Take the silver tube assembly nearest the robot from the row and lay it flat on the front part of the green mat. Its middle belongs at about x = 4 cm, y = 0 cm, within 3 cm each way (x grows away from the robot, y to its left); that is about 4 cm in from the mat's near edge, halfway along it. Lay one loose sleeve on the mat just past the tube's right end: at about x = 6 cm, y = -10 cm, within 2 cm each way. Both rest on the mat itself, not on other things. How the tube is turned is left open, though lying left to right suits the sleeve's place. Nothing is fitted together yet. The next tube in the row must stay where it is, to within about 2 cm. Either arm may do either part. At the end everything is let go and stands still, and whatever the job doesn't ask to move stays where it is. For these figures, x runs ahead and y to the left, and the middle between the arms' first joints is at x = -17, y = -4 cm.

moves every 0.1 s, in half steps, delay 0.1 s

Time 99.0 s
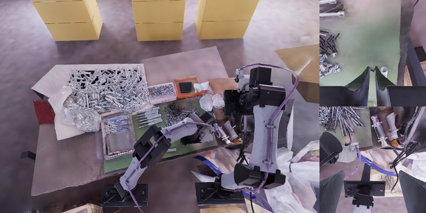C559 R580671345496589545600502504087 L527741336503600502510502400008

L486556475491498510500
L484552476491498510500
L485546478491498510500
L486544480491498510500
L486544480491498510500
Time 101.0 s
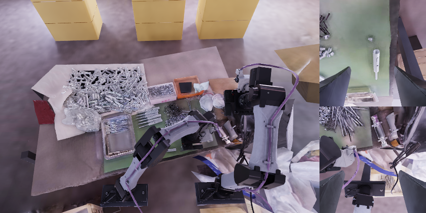C559 R580671345496589545600502504087 L524734332494600497511497401070

L506458515506502489500
L506458515506502489500
L507462512505500490500
L506474509503500492500
L503490501
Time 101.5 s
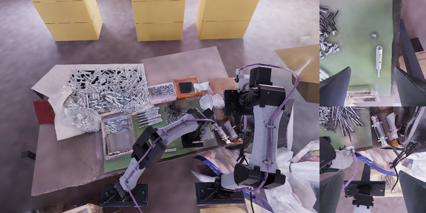C559 R580671345496589545600502504087 L524729334498600500511500401070

hold
L499504498
hold
hold
hold
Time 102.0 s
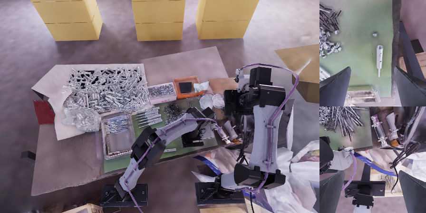C559 R580671345496589545600502504087 L525728334500600500511500401070

hold
hold
hold
hold
hold
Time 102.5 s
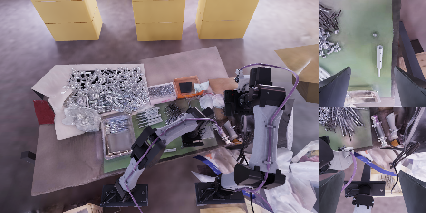C559 R580671345496589545600502504087 L525728334500600500511500401070

hold
hold
hold
hold
hold
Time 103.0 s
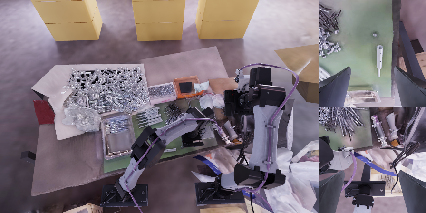C559 R580671345496589545600502504087 L525728334500600500511500401070

done
